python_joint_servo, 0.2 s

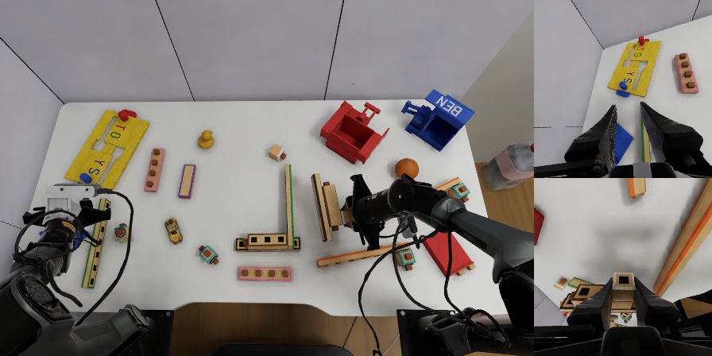R joints 21 91 -40 28 31 77, 249 -156 73, 12 32 -94, -97 -16 -18, 31. L joints 42 84 -22 45 -24 -9, 282 479 121, 73 28 -63, 13 -95 -27, 39. Camera 12 8 854, 40 3 -92, 0 -100 -4
right.servo_j([0.360, 1.594, -0.690, 0.487, 0.536, 1.341])
right.gripper.move(0.031)
left.servo_j([0.735, 1.462, -0.378, 0.788, -0.427, -0.161])
left.gripper.move(0.039)

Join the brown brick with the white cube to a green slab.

right.servo_j([0.370, 1.543, -0.669, 0.547, 0.461, 1.180])
right.gripper.move(0.000)
left.servo_j([0.520, 1.408, -0.509, 0.549, -0.180, -0.157])
